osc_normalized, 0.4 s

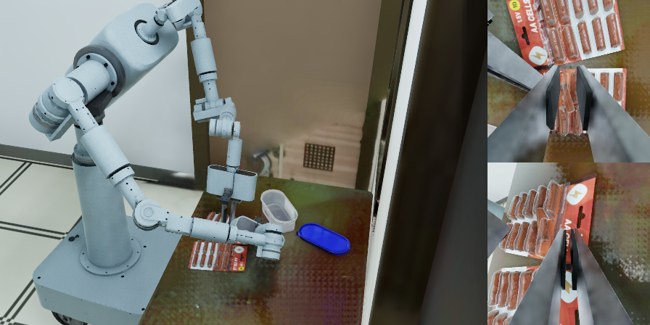R 448 -152 22, -48 54 -69, 87 18 -46, 4. L 391 -157 75, 1 -31 -95, -100 -2 0, 17. Camera 931 -1472 1277, -29 77 -56, 94 35 0

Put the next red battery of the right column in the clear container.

[0.000, 0.000, 0.000, 0.000, 0.000, 0.000, 0.89, -0.028, -0.027, -0.110, -0.007, 0.008, 0.017, 0.61]
